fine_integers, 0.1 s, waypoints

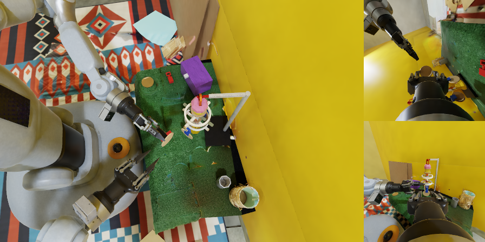R 354 -115 212, 74 58 -34, 62 -78 0, 35. L 403 -61 192, 62 -78 0, 27 21 -94, 56. Camera 422 -247 848, 7 34 -94, 98 -19 0
35442,-11486,21188,-21720,-7611,-15310,3542,40315,-6121,19220,-2945,18081,-16000,5650

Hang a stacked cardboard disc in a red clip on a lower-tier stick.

36120,-11109,20823,-21700,-7566,-15251,2000,40285,-6039,19188,-3023,18160,-15916,4582
